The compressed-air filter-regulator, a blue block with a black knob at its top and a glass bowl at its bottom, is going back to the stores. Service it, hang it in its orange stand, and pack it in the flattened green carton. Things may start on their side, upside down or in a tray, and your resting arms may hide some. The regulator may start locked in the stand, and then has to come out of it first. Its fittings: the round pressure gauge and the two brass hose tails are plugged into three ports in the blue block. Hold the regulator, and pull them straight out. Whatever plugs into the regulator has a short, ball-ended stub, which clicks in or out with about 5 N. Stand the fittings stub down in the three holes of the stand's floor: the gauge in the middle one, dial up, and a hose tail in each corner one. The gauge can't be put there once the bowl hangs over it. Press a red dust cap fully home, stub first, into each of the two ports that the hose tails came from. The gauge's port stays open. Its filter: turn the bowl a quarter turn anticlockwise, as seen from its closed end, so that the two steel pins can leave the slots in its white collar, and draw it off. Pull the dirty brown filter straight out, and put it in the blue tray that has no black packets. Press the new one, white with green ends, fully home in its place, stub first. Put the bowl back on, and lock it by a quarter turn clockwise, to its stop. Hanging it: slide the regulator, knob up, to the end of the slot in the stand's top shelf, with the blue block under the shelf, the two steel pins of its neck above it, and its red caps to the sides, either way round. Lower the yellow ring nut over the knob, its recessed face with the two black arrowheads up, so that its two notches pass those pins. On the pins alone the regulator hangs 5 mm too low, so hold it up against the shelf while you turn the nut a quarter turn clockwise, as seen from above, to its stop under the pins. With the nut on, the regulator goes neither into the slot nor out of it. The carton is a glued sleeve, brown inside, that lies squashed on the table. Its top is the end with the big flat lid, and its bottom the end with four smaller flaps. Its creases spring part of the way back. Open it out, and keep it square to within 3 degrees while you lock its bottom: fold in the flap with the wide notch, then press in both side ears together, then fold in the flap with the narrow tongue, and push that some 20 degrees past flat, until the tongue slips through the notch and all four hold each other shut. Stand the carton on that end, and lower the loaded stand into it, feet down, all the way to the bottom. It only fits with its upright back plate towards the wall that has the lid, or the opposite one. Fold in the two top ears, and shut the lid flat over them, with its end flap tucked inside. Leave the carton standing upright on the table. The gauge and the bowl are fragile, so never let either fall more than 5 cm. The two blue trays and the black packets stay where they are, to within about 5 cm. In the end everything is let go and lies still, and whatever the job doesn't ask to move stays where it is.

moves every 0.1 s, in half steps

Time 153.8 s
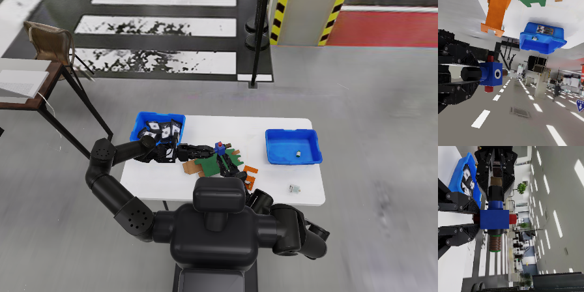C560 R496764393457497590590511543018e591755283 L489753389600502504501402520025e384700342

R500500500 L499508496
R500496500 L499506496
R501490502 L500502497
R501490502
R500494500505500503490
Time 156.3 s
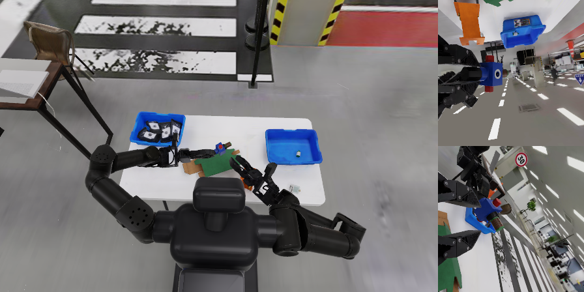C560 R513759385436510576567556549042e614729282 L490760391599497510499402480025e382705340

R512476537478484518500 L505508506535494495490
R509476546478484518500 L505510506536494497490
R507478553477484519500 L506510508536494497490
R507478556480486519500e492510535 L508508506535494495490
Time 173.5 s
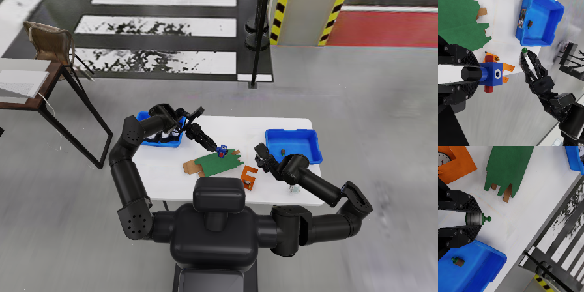C560 R549786400484572568580470551022e617718303 L491764399573554458482456412025e411689359

R437478479507478496490 L497498505502514519490
R434476476508476494490 L494500505501516523490
R437476479509476495490 L495500507502512522490
R437476479509476495490 L497500505502506512490
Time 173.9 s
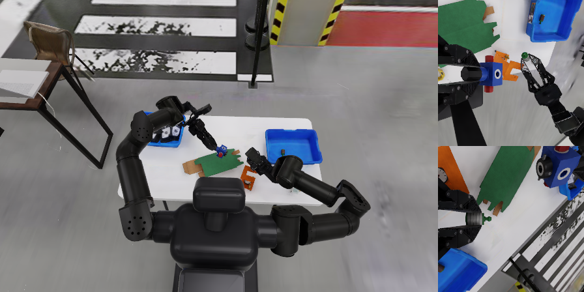C560 R537781396476568569570463562022e616719305 L491763400561563452479455413025e418685361

R435478478509476492490 L495504504
R437476479509478495490 L496506501
R441478481507480496490 L499506498
R448480483506482495490e485520517 L499506498
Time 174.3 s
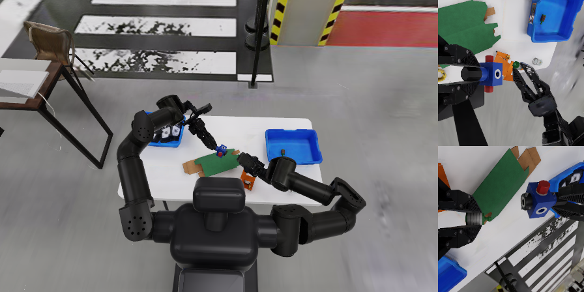C560 R525777392468566568558456569022e614721308 L490763400560564452479454413025e419685361

R452482485506482495490e486520514 L499506498
R460484489506486498490 L497504500
R472488492504492499490
R477492498
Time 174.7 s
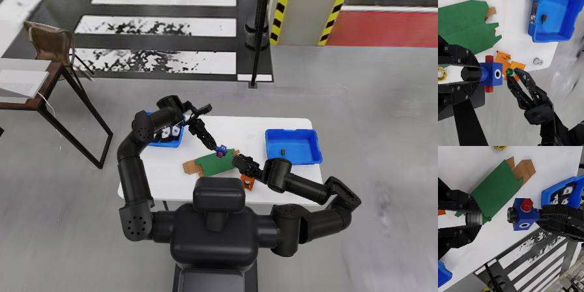C560 R518774390464564568551453572022e611724311 L490763400560564452480454413025e419685361

R480492504502496499490
R481492502
R485494504
R485494504
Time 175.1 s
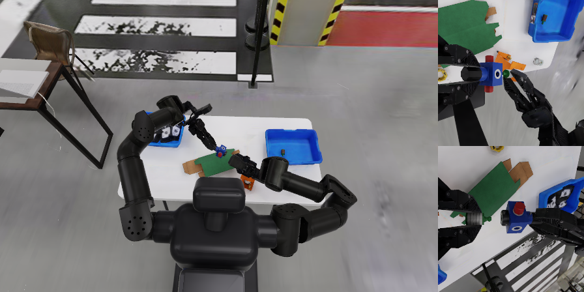C560 R515773390463564567550453573022e609725314 L490763400560564452480454413025e419685361

R487492506
R488492507503498500490
R491494505
R496500501
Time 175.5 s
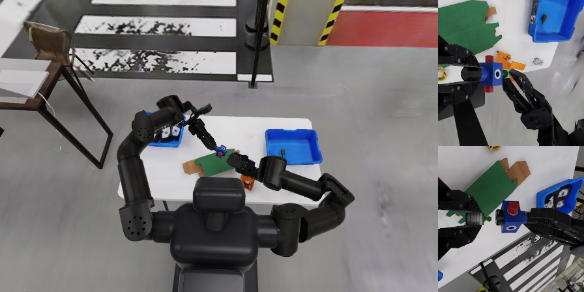C560 R513772391463564568549452572022e608726315 L490763400560564452480454414025e419685361

hold
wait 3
R496498501
R491498502499500498490
R490498503
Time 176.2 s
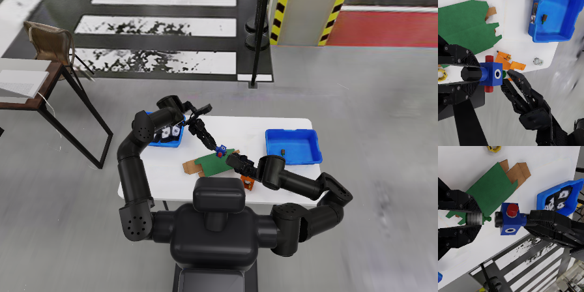C560 R512773391463564567549452573022e606727316 L490763400560564452480454414025e419685361

R489494506
R492494506
R494496505
R492494506
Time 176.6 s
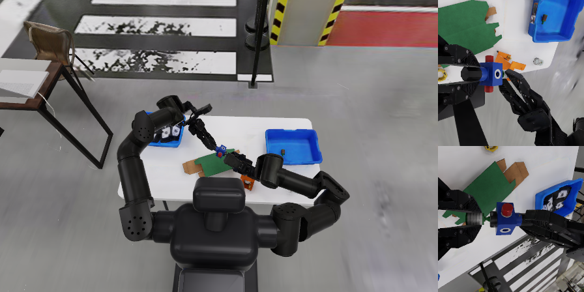C560 R510772392463564567549452573022e604728319 L490763400560564452480454414025e419685361

R489494506
R489494506
R488494504e493492516
R487492506e492492519
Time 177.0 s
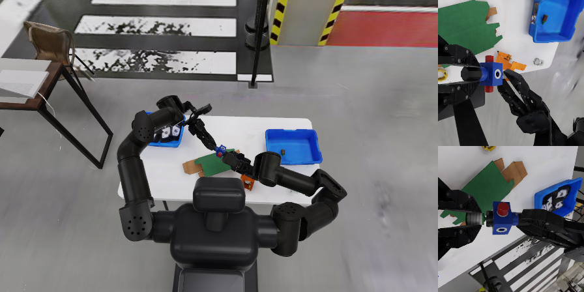C560 R508771393463564567549452573022e603729321 L490764400560564452480454414025e419685361

R488492507
R488494504
R485492507
R484490505 L503498497
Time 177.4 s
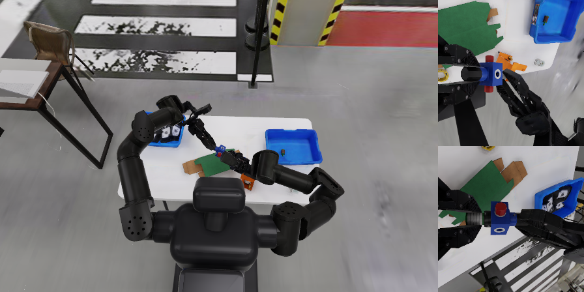C560 R507772394464565567548452573022e601729323 L489764401560565452481454413025e419685361

R500500500500500500490 L505496496
R500500500 L506496495
L507496496
L506496495
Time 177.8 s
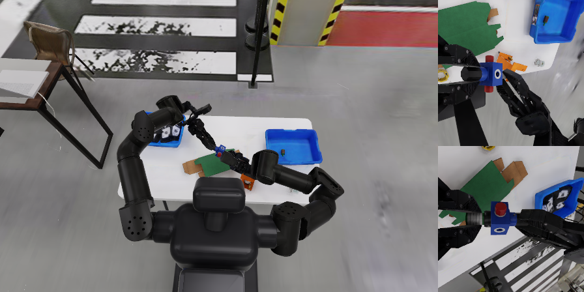C560 R507772394464566567548452573022e601729323 L489764401560565453481454413025e419685361

L506496495
R500500500 L505496496
R502500499503498503490 L505494496
R502500499503498503520 L505494496
R502500499501500502520 L505496496
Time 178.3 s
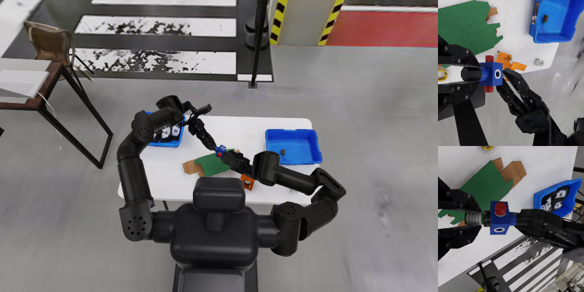C560 R507772394463564567548452573029e602728322 L490764400560564452480454414025e419685361

R502502499500500500517 L504498499
R502502499500500500507
hold
hold
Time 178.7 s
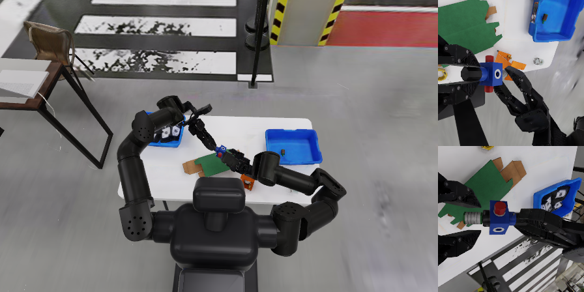C560 R507772394463564567549452573041e603728321 L490764400560564452480454414025e419685361

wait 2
R522492479
R542484460
R534486472
R539498481495500494525
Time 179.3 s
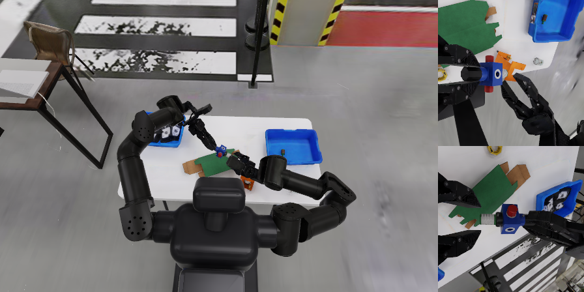C560 R514770388463565566548452574044e609723316 L490763400560564452480454414025e419685361

R558506479487502487525
R565502485487502487518
R564504489487500487506
R568510488485502484500
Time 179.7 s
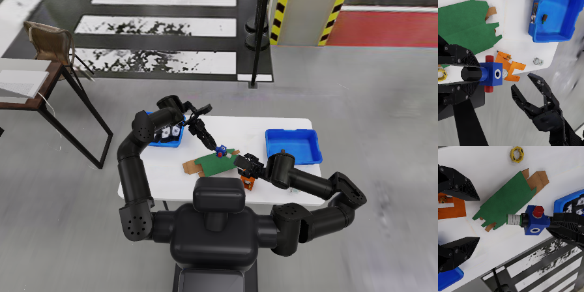C560 R527773383470576558544457579065e613717312 L490764400560564452480454414025e419685361

R571512489483502483500
R546504499491502489500e510468500
R546506499491502489500e510468500
R560514488483500485500
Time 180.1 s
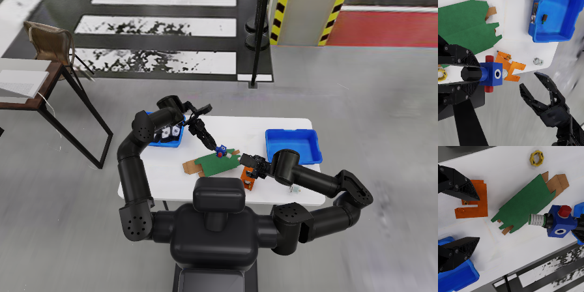C560 R538776380478584550540461583065e616711312 L490764400560564452480454414025e419685361

R575516491483502483500
R546508496491502489500
R543512493490502490500
R557520487484500487500
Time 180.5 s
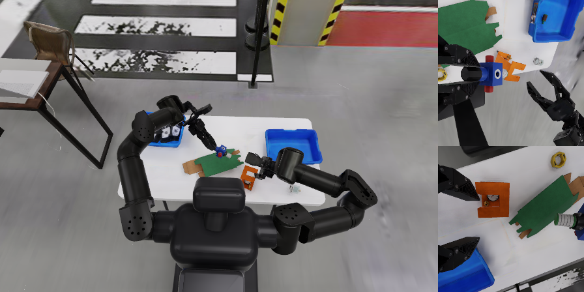C560 R549779378486590541537467587065e617707310 L490764400560564452480454414025e419685361

R571524489482502484500
R543516493488502489500
R542520491491502489500
R554528487487500487500e503480500
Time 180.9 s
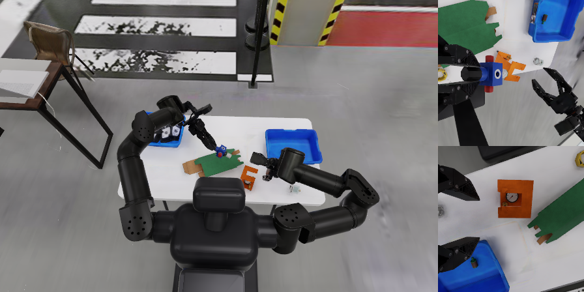C560 R559784376494595532535472590065e618704310 L490764400560564452480454414025e419685361

R567534484482502484500e503478500
R542520494490502490500
R538524492490500490500
R551534490486500489500
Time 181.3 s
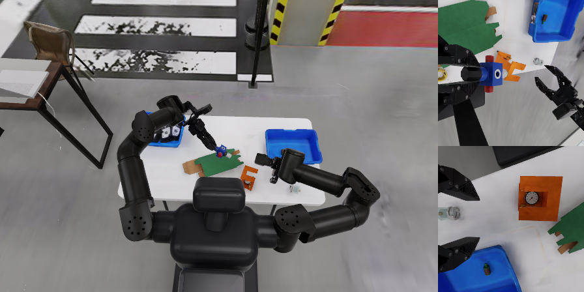C560 R569789373502597523533478592065e618702310 L490764400560564452480454414025e419685361

R560544485484502487500
R536528491491502492500
R536528491490500490500
R548534492487500487500
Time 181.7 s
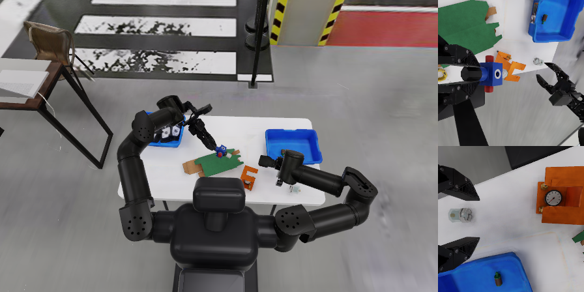C560 R579796371510599514532484593065e618702311 L490764400560564452480454414025e419685361

R558544486483502485500
R535528492491500492500
R535528492491500492500
R549536491487502487500
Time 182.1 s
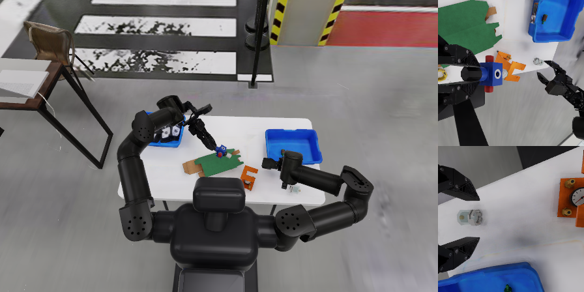C560 R587803369517598505531490595065e617702313 L490764400560564452480454414025e419685361

R557540487486502486500
R538526492491500492500
R531522493492500494500
R529522497492500494500
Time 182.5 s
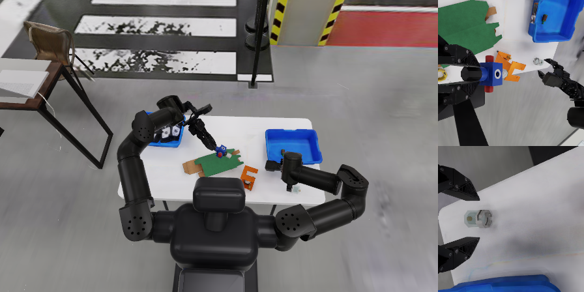C560 R595809366524597498531495595065e616703315 L490764400560564452480454414025e419685361

R527520496492500494500
R524514498495500494500
R519512498496500495500
R514510499496502495500
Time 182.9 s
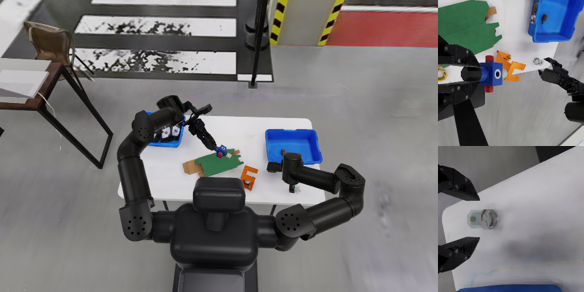C560 R600812366527596494531498595065e615704317 L490764400560564452480454414025e419685361

R513508500
R512508498497500497500
R513510497496500498500
R512510498496500498500
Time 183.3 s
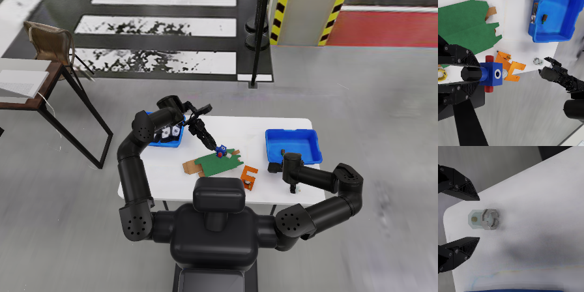C560 R602814365529595491531499595065e614704318 L490764400560564452480454414025e419685361

R508506501
hold
hold
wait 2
R504518499
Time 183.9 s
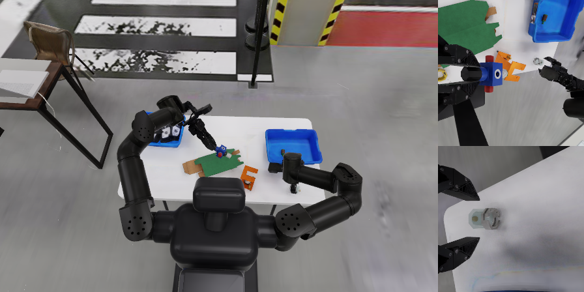C560 R603815365529595491531499595065e614705319 L490764400560564452480454414025e419685361

R510536497
R512542493
R512540496
R509532498
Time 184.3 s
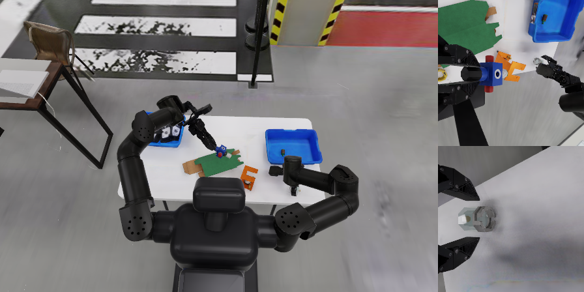C560 R605823364529595491531500595065e613708319 L490763400560564452480454414025e419685361

R506524498
R503512500500502500460
R501504502500502500460
R498500504501502502460
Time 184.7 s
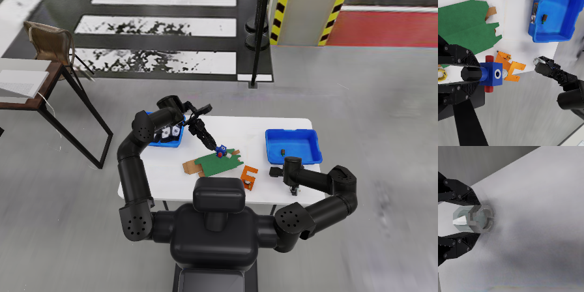C560 R606826364529595490532500595044e612710319 L490763400560564452480454414025e419685361

R500498503501500502460
R498498501500500500460
R498500501500500500460
R498476501
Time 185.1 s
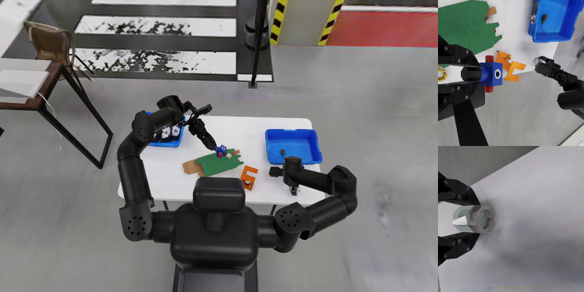C560 R606825364529595490532500595044e612709319 L490763400560564452480454414025e419685361

R501454502
R502442506
R500444503
R500466503
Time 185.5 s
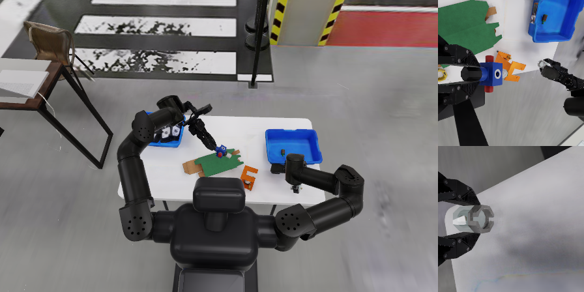C560 R606815364529595490532500595044e615704316 L490763400560564452480454414025e419685361

R500488503
hold
hold
R481484515511498504490 L503496500503490503490
R460468530519496508490 L508494501504480505490
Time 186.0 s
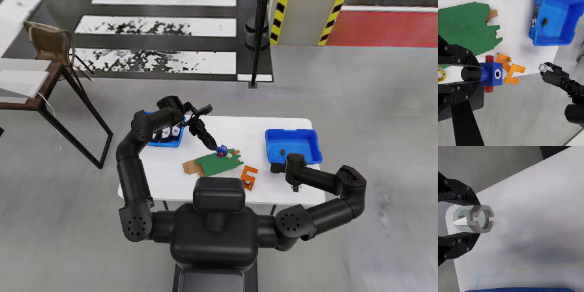C560 R603813366528596495531496595044e616703315 L491764401561566456485455412025e418683361

R445460540522494511490 L507486499502478506490
R466476525513496507490 L504490499501488504490
R468476524513498507490 L506490498503488503490
R457468533518496509490 L508492501504480505490
